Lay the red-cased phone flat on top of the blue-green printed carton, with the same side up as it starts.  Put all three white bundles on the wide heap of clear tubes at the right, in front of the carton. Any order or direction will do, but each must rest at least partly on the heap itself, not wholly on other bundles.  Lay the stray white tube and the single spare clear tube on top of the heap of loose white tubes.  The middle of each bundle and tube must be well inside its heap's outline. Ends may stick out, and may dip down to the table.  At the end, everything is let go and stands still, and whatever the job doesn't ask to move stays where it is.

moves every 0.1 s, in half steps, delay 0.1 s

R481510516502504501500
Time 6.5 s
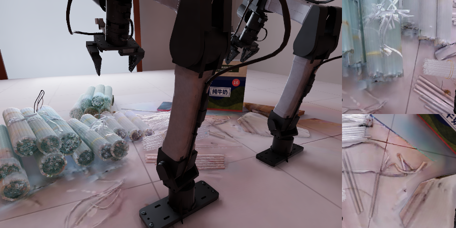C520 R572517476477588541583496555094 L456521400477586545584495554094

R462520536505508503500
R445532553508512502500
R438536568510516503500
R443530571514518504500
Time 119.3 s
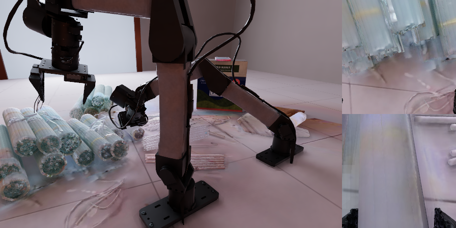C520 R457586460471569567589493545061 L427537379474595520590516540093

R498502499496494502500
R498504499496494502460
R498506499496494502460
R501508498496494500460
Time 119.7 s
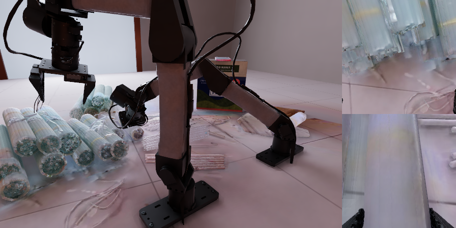C520 R457586460471568567589494545049 L427537379474595520590516540093

R501510498496494500460
R505490496496494500460
R508468495496494500490
R513426494496494500490
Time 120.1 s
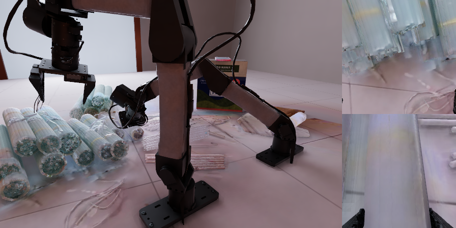C520 R457586460471568567589494545049 L427537379474595520590516540093

R519384493496494500490
R521344492496494502490
R513352494496494507490
R511336493498494511490
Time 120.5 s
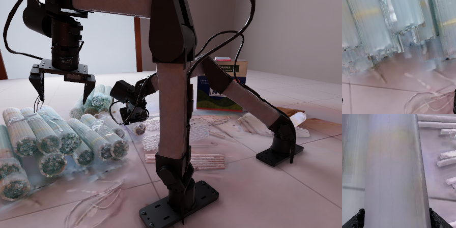C520 R459579459474570566588490546049 L427537379474595520590516540093

R537340501498502511490
R564340511499508506490
R559368510499508506490
R570392524499514509490
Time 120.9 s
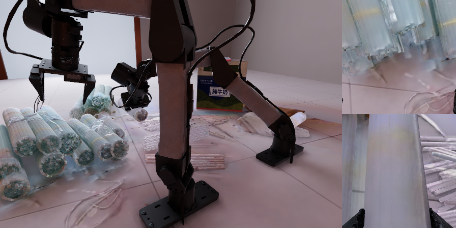C520 R463564459474571566589490545049 L427537379474595520590516540093

R581420535501520510490
R577442535502520508490
R581450540504522509490
R584452539505524510490
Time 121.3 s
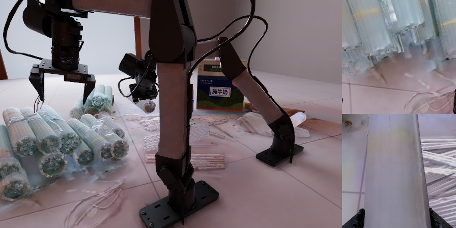C520 R472558461479571567592490539049 L427537379474595520590516540093

R579452536504522512490
R578444540507526516490
R582442543507528519490
R591446543507530519490
